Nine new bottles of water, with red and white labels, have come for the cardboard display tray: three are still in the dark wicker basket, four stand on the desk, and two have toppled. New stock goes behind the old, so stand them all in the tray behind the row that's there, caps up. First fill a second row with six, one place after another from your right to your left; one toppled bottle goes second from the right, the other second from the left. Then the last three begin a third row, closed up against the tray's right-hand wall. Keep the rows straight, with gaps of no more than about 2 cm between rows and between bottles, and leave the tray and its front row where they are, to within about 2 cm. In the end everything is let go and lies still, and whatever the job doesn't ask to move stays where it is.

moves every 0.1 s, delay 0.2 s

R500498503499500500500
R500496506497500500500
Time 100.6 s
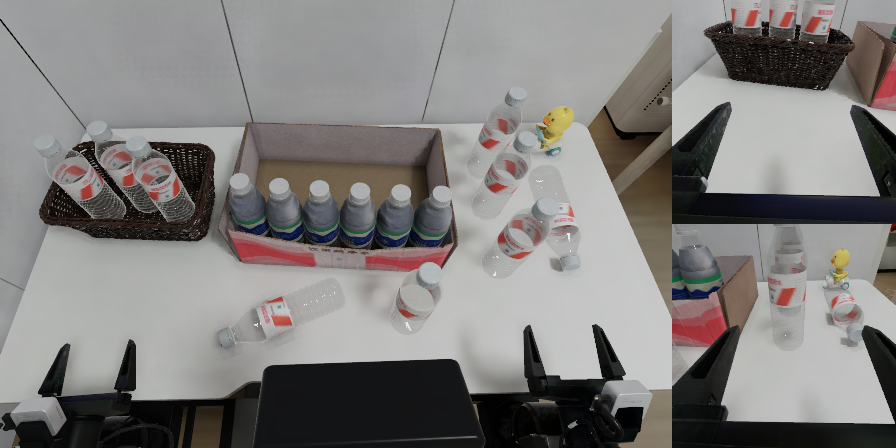C560 R582641288499495600600502501092 L415649283494502600600494506092

R499490514493499500500
R499485521489499500500
R498478533483499500487
R498474541478499500487
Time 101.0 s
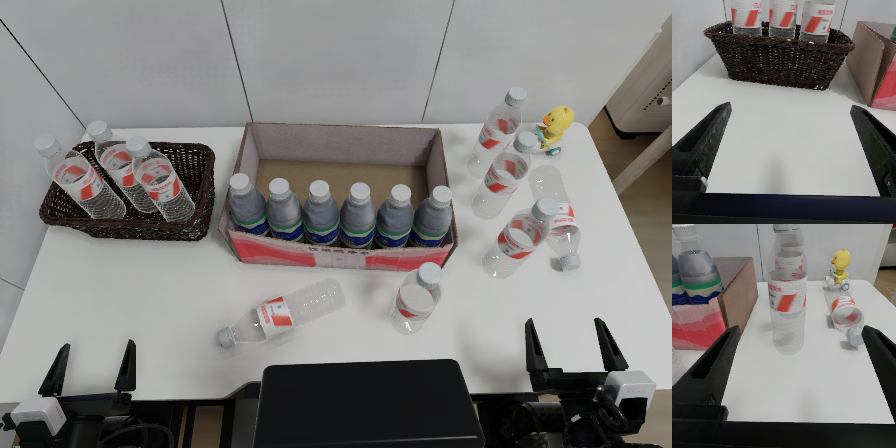C560 R582637291499498600600502501092 L415649283494502600600494506092

R500472547475500499479
R496471551474498499486
R496474547477497499492
R496478543480497499500
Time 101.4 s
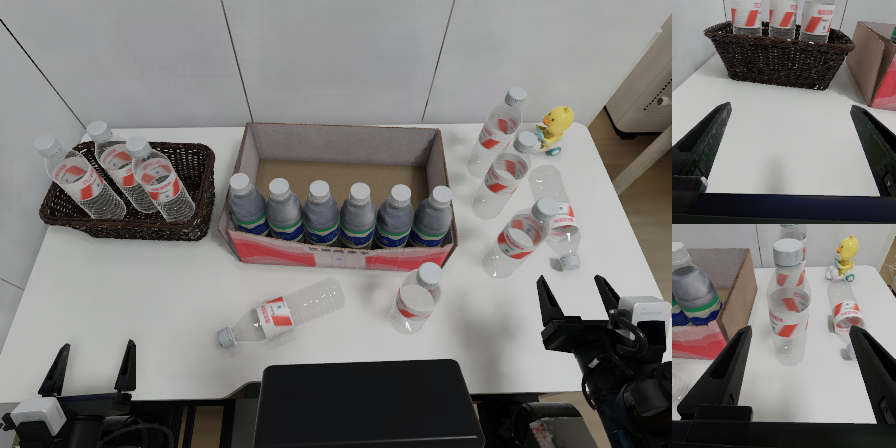C560 R581624305499525597600501501067 L415649283494502600600494506092

R499487532485499500500
R499491524489499500500
R500497514492499500500
R500498509496499500500
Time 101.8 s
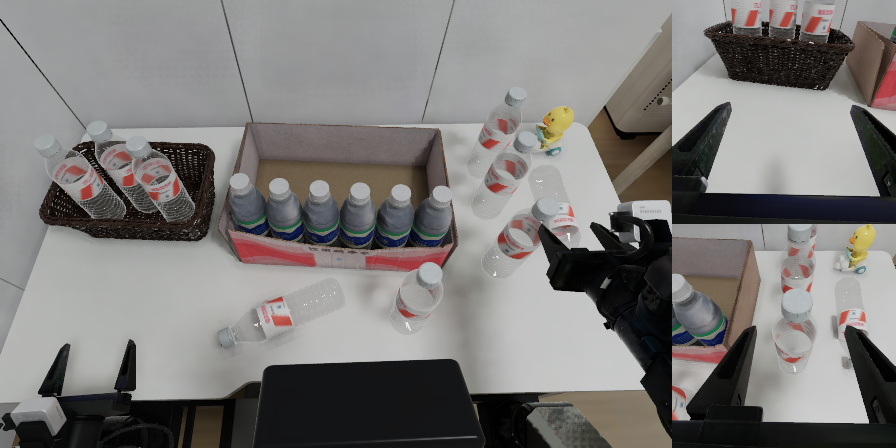C560 R579616316496542591600501504066 L415649283494502600600494506092

R501502505
R501502503
R501502502
R500502501
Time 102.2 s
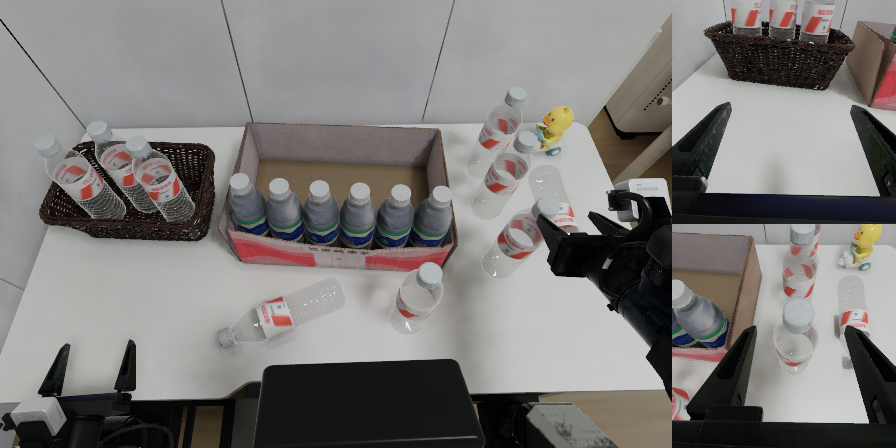C560 R579615319495545589600501505066 L415649283494502600600494506092

R500502501
R500502501
R500502501
R500502501
R500502501
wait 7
R500502502
R500504503
R500508507
R499512510
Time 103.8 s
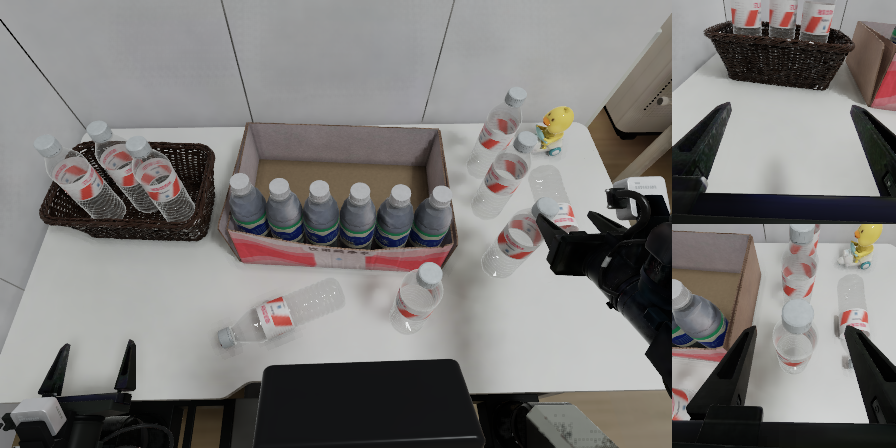C560 R579615319495546589600501505066 L415649283494502600600494506092

R499517514
R499519517
R499519516499500500495
R499518514499500500495
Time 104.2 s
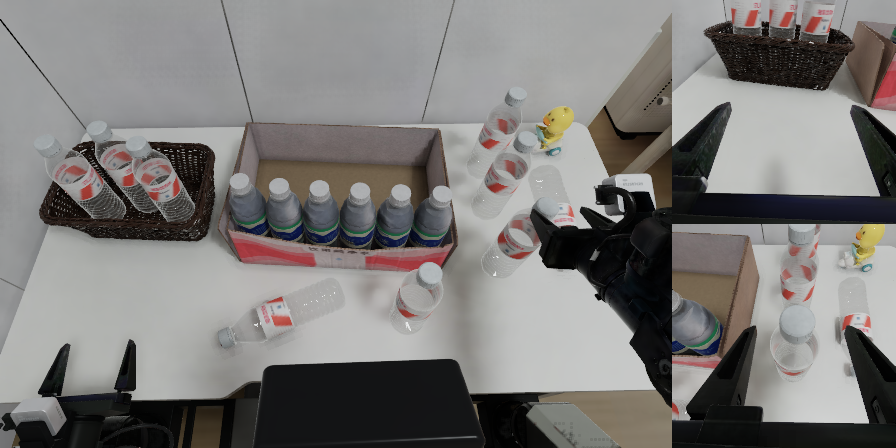C560 R579619323496545589600500505066 L415649283494502600600494506092

R499514511
R499511508
R499505504
R499502501
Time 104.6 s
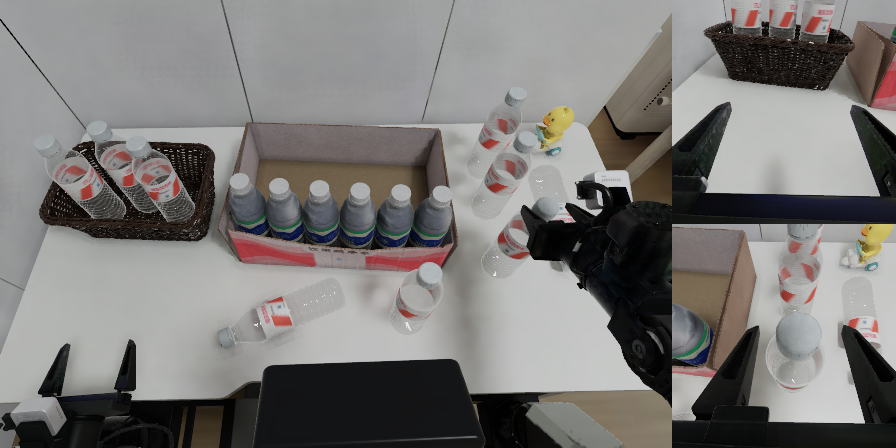C560 R579625328496546589600500505062 L415649283494502600600494506092

R499500500500500500460
R499500500500500500460
R499499500500500500460
R499500500500500500468
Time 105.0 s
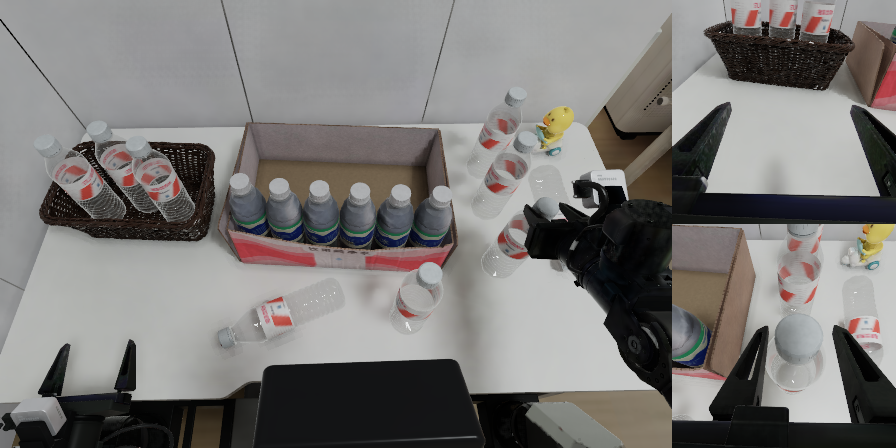C560 R579625329496546589600500505032 L415649283494502600600494506092

R499500500500500500469
R499500500500500500469
hold
hold
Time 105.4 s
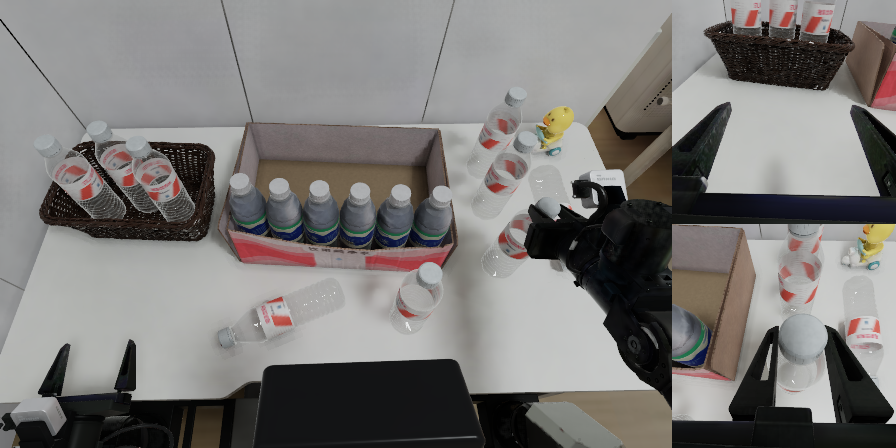C560 R579626329496546589600500505032 L415649283494502600600494506092

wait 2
R500488502503500501490
R499476504507500501490
R499466506508499500490
R498456507510499500490
R493444512510498500490
R489441514509497500490
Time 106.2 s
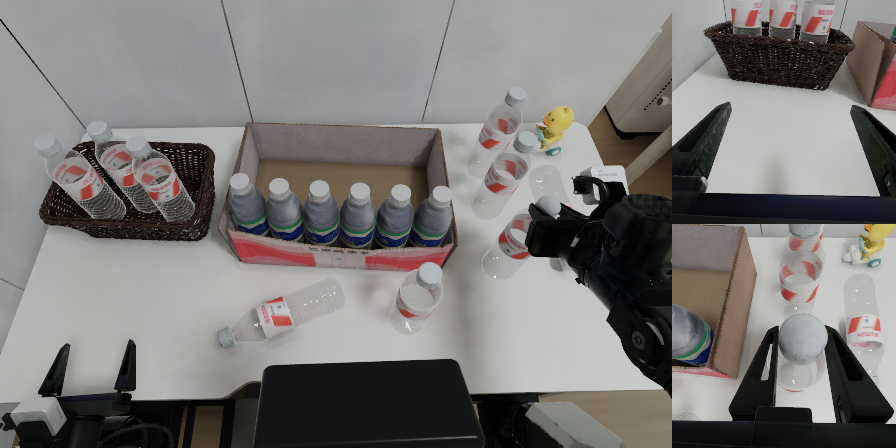C560 R579623329495547588600500505032 L415649283494502600600494506092

R481438520508494500490
R478435524508493501490
R474434527509493501490
R472436528510492500490
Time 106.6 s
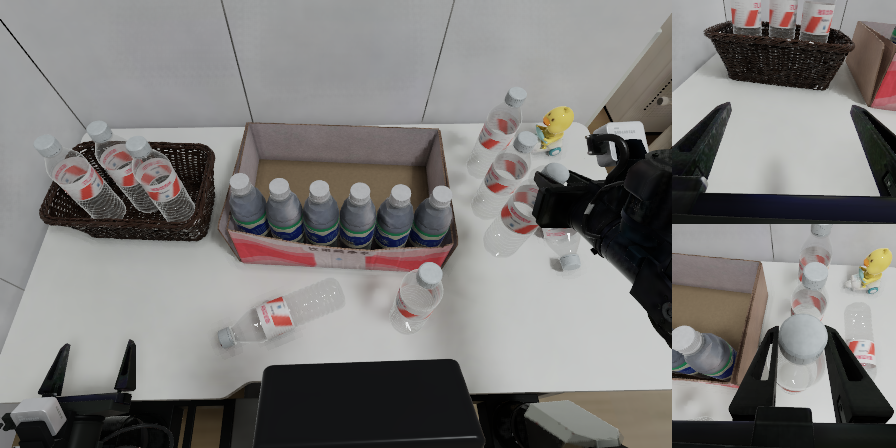C560 R574607333491546589600500510032 L415649283494502600600494506092

R466446529511491500490
R462454530512491501490
R457468527512491503490
R455476524513491505490
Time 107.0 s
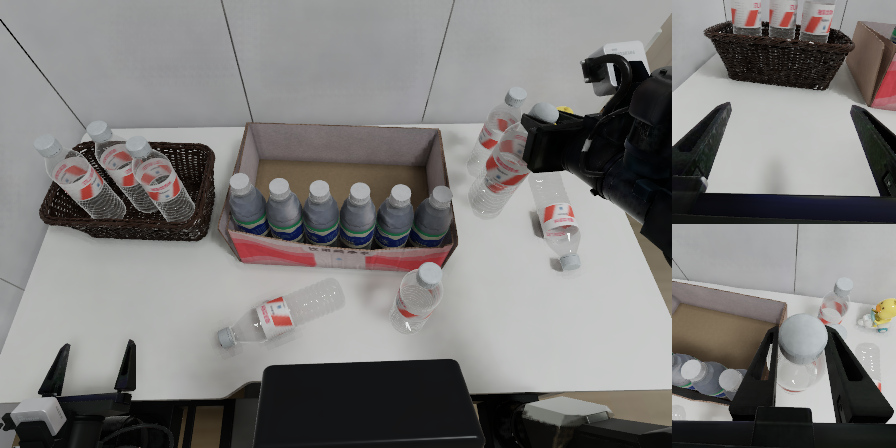C560 R561589344481539590598499521032 L415649283494502600600494506092

R458488519510492506490
R462496515508493505490
R472510512504494501490
R480518511501494499490
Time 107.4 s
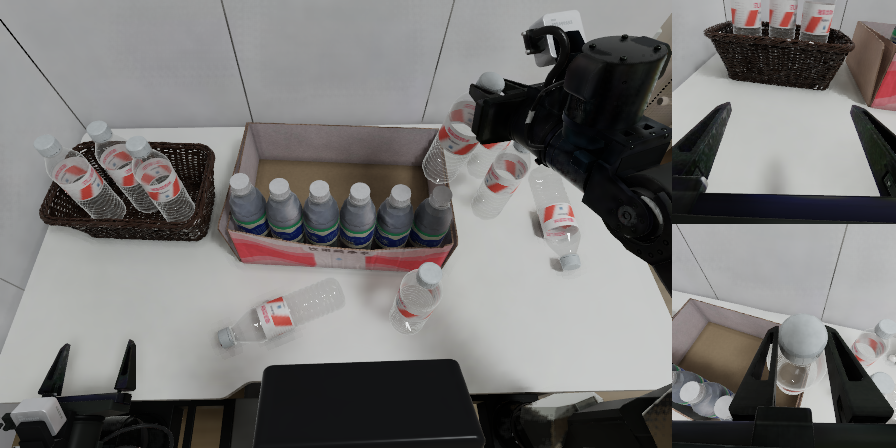C560 R545589352471533590595502530032 L415649283494502600600494506092

R489523509499495498490
R494523509499496498490
R498518506
R501515503503499501490
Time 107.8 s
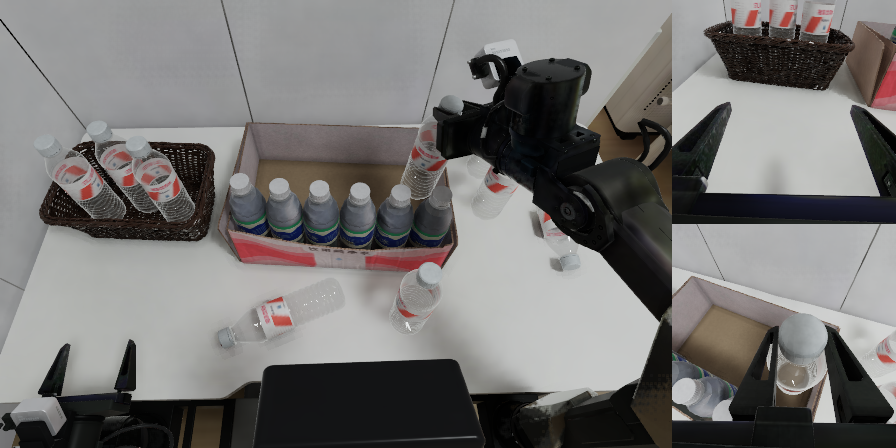C560 R540603355467541585593501536032 L415649283494502600600494506092

R505509497505500501490
R508502493507500501490
R508494493508500502490
R508490495508500503490
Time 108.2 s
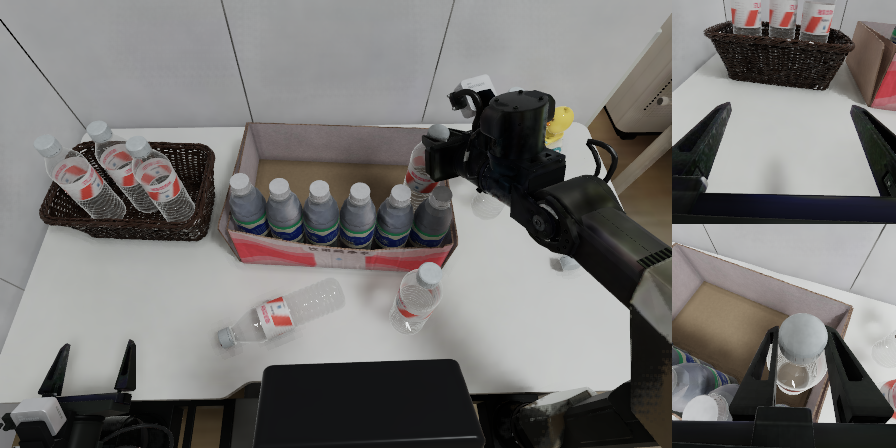C560 R540619355467546582593500537032 L415649283494502600600494506092

R505486498508500503490
R503485500508500502490
R501481501508500502490
R501479502509500503490
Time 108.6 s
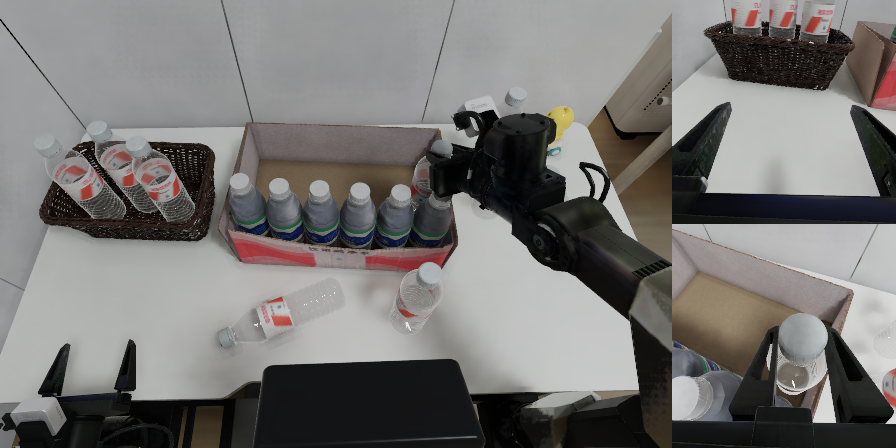C560 R542623353467546582593501537032 L415649283494502600600494506092

R501484502508500502490
R501491501506500502490
R502497499502500501490
R503501498499500500490
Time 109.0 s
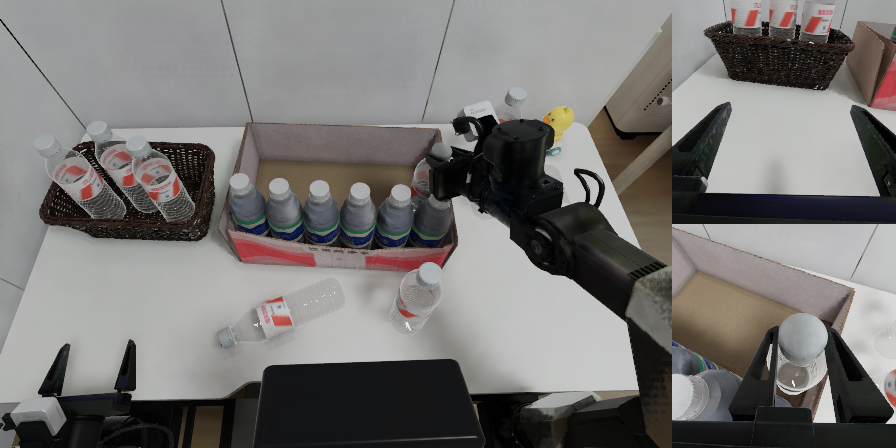C560 R542624353467545583593500537032 L415649283494502600600494506092

R503501498499500499514
R503500499499500499512
R502500499499500499510
R502497501
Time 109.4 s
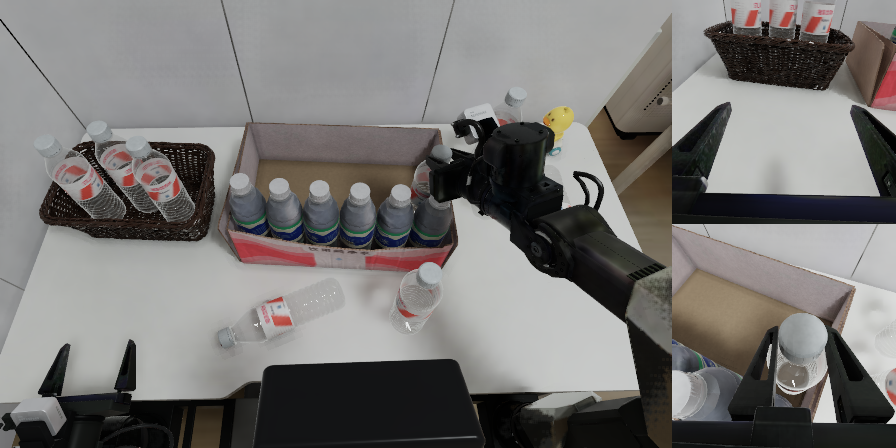C560 R542625352467546582593500537038 L415649283494502600600494506092

R501498501
R502498501
R502498501
R502498500
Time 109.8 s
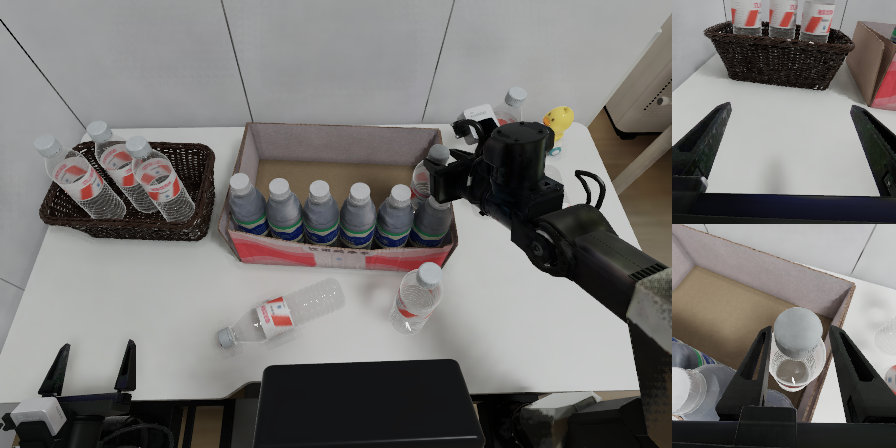C560 R543625352467547582593500537043 L415649283494502600600494506092

R501498500
R501498501
hold
R501498500
R501498500
R501498500
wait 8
R501496500500501501500
R501494498
R505488494497506508500
R509483490493510514500
R518484486489518524500
R525487484486526533500
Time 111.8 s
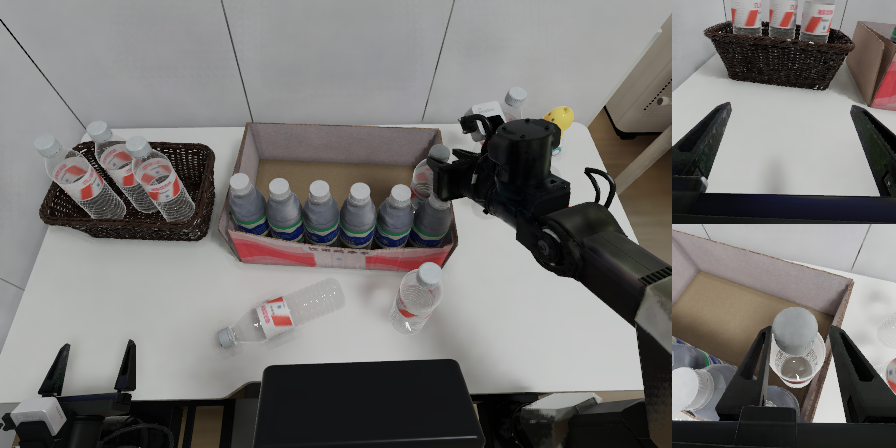C560 R544623351468548581594508533043 L415649283494502600600494506092

R533501481484530534500
R536510481483531534500
R538519480482533534508
R540525480482535533508
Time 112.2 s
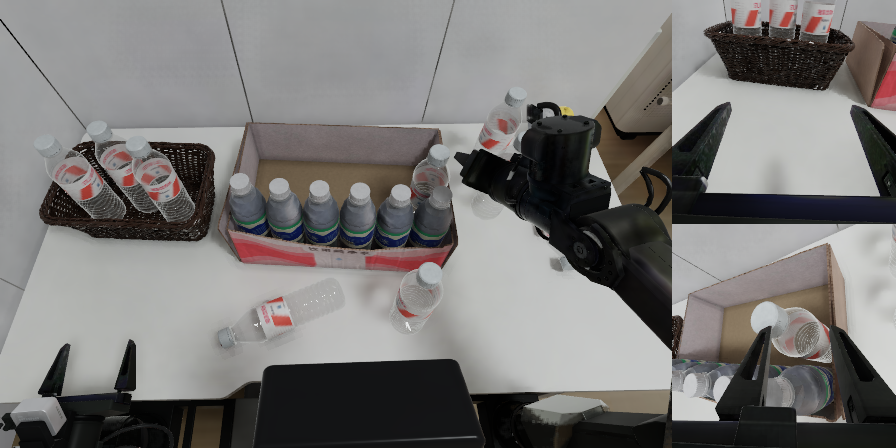C560 R554620345474554580584553492043 L415649283494502600600494506092

R540527480483535532509
R540528480484536532506
R541529480485538531508
R541530479485539531506
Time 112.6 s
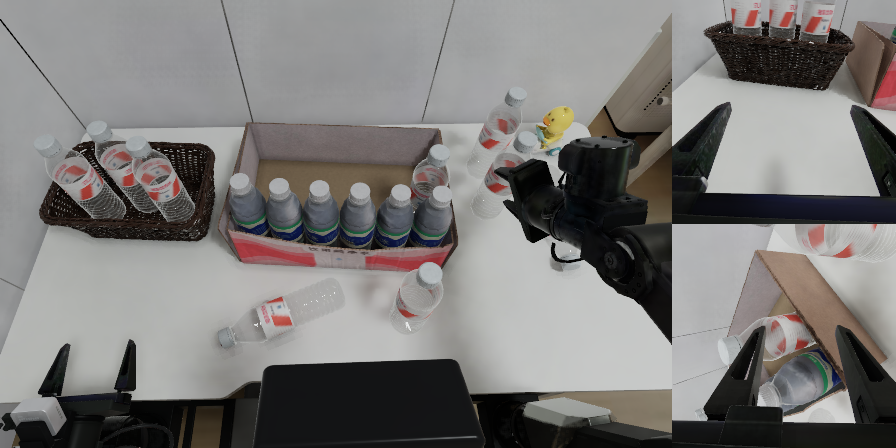C560 R568629339483564575535575444053 L415649283494502600600494506092

R542531479486540531508
R542531479486541530506
R542532479486542529500
R542532480487543528500
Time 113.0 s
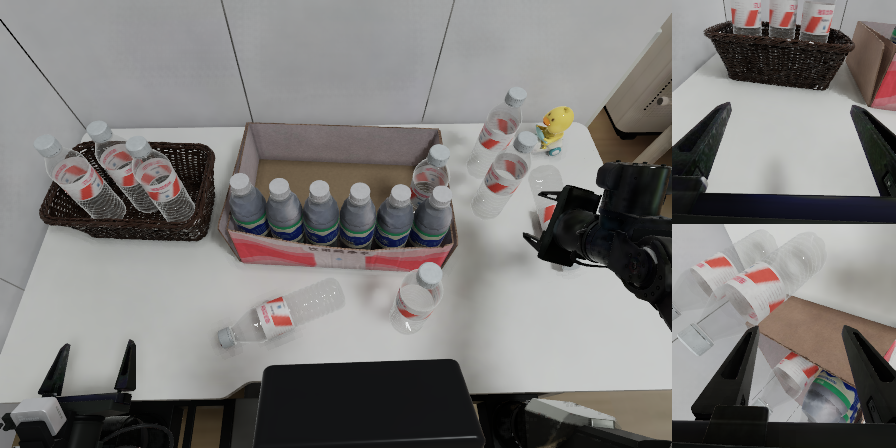C560 R584639332491573567466561428063 L415649283494502600600494506092

R540532480488541526500
R538531480489540525500
R533527483491535521500
R528525485492529517500
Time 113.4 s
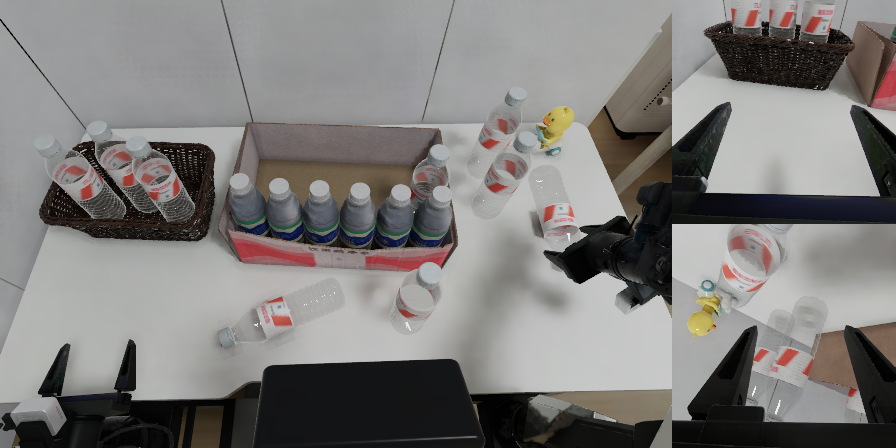C560 R599650326497581558414527457065 L415649283494502600600494506092

R520519488494521513500
R515515491495516510500
R508510494497510506500
R504507496498505503500
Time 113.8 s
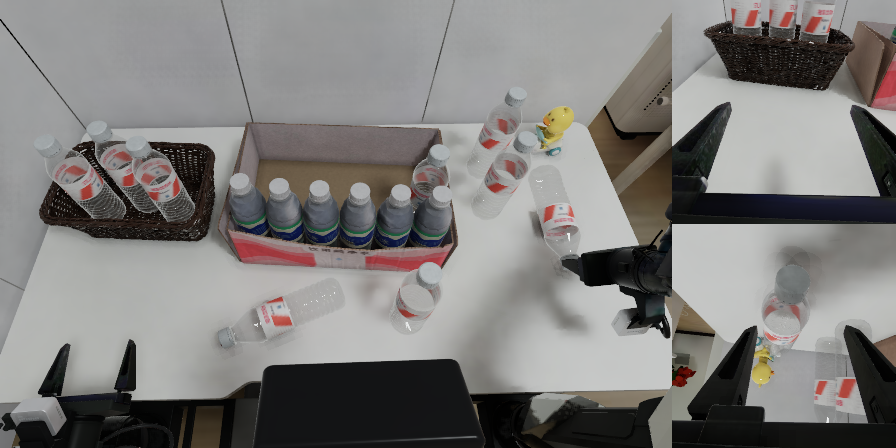C560 R609657321499586552401505490065 L415649283494502600600494506092

R501505497498502502500
R500503499
R500503499
R499503499
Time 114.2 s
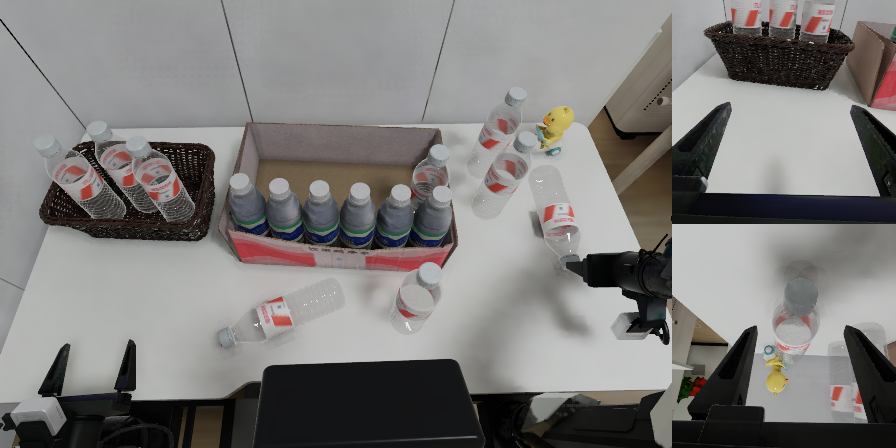C560 R611659320499587550400501496065 L415649283494502600600494506092

R499502499
R499502500
R499502500
R499502499
R499504501
R499506502
R499511506500502500500
R498516507
R496522509498501501500
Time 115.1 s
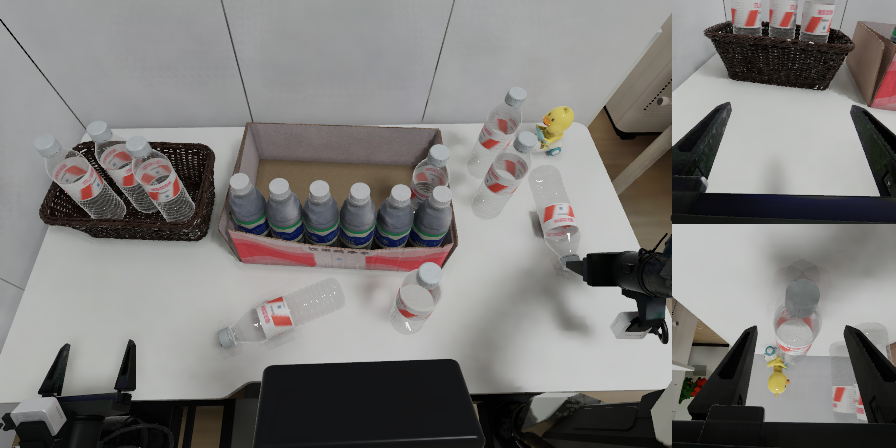C560 R612659321500586550400501498065 L415649283494502600600494506092

R496524511
R496524511498501501496
R497523509
R497519506
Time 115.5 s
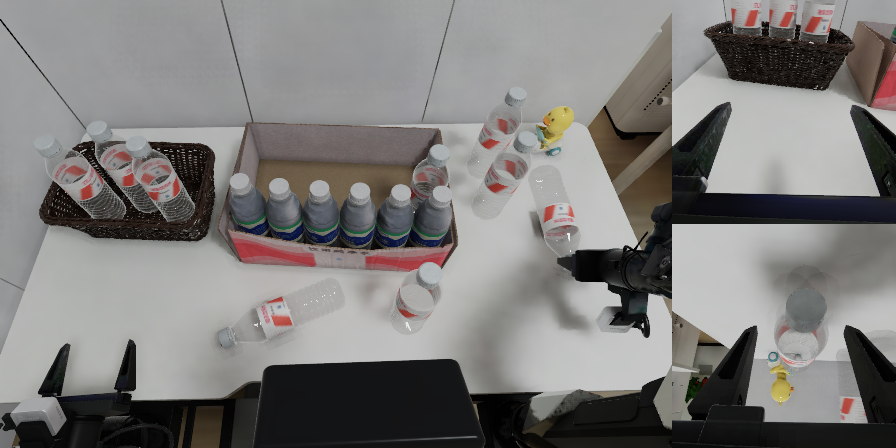C560 R612665325502586551400501501065 L415649283494502600600494506092

R497515504
R497509501
R497505499
R498503499499500501460
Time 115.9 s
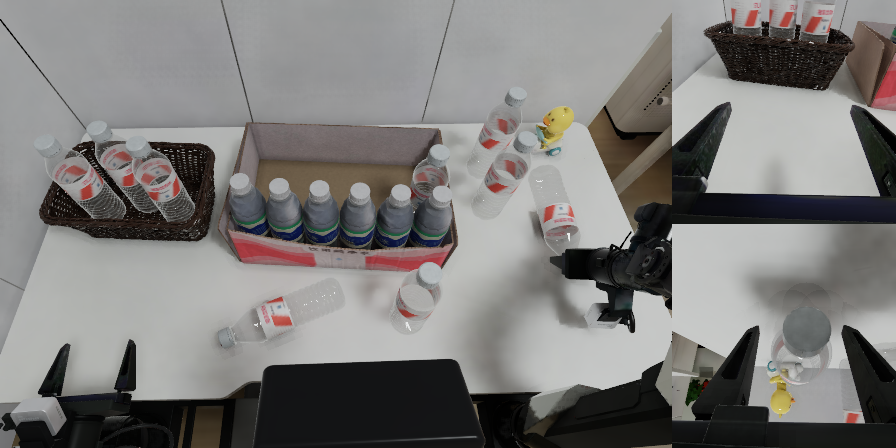C560 R611671328501586550400501501062 L415649283494502600600494506092

R498502499499500501460
R498502499499500501460
R499502499499500500468
R499502499499500500468
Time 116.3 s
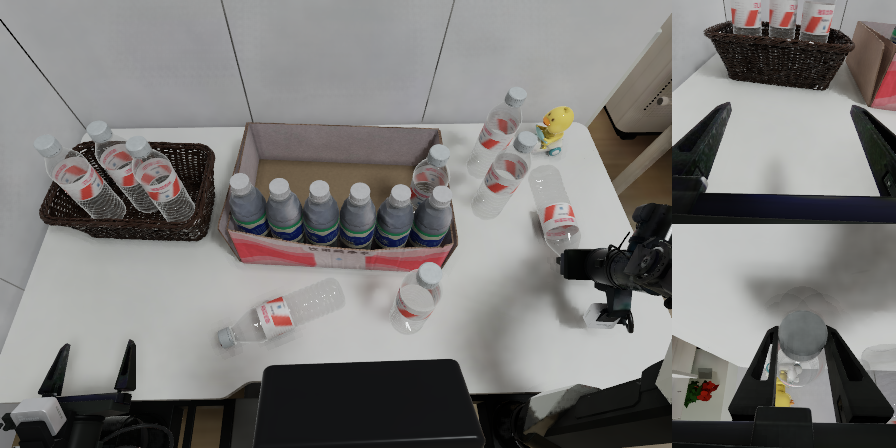C560 R611671328501587550400501501032 L415649283494502600600494506092

R499502499499500500468
R498502499
R499502499
R499502499
R499502499
R499502499
R499502499
R499502499
R499502499
R500501500499499499490
R502499501500498496490
R505499501500497492490
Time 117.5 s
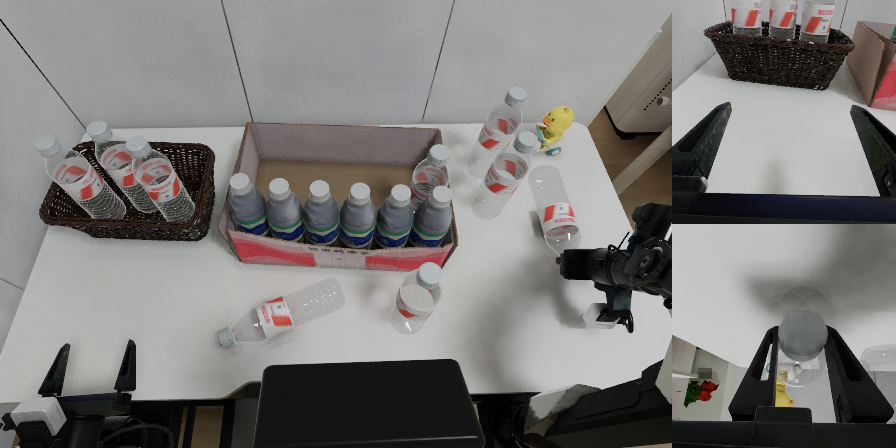C560 R611671328501587550400501501032 L415649283494502600600494506092

R507499500500495489490
R509496501499493483490
R511494501498492479490
R512486503497489473490
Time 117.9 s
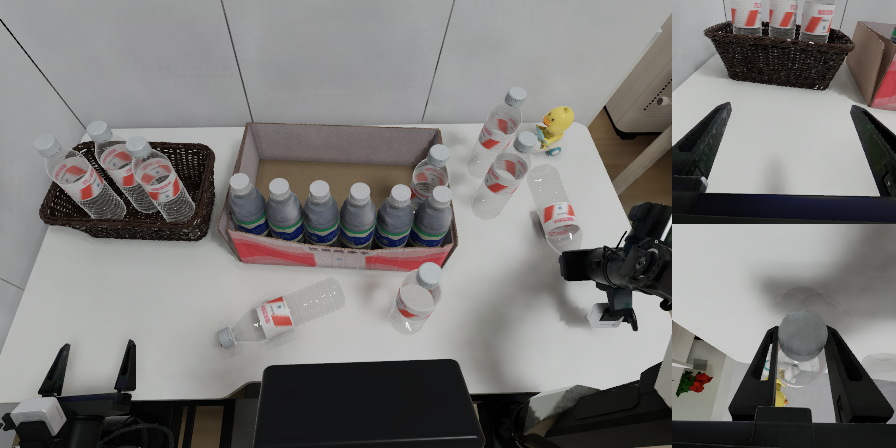C560 R613671328509586550401513495032 L415649283494502600600494506092

R514478505497487468490
R512467509494485466490
R510460511491484466490
R510454518489480468490
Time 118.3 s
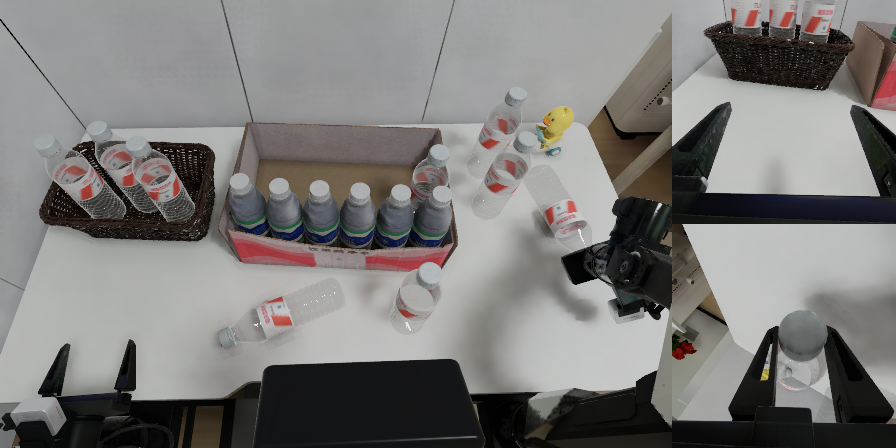C560 R619666329535581548416550477032 L415649283494502600600494506092

R510453523488477470490
R510453530488474473490
R509455534489473475490
R505457538489472476490
